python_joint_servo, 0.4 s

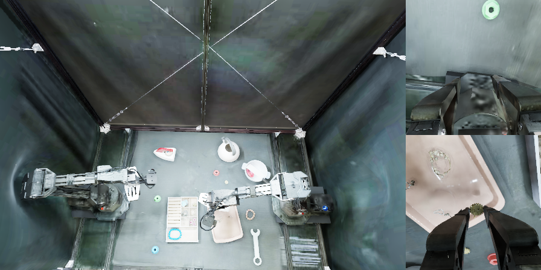R joints 2 19 12 -1 60 -68, -15 -67 47, 1 -3 -100, 31 95 -2, 16. L joints 12 -35 50 0 75 -2, 35 318 131, 0 0 -100, -98 -22 0, 40. Camera -221 12 1251, 44 -1 -90, 2 -100 2
right.servo_j([0.034, 0.328, 0.206, -0.010, 1.049, -1.193])
right.gripper.move(0.016)
left.servo_j([0.204, -0.611, 0.880, 0.003, 1.305, -0.035])
left.gripper.move(0.040)

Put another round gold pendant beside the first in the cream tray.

right.servo_j([-0.014, 0.598, -0.292, -0.002, 1.260, -1.242])
right.gripper.move(0.000)
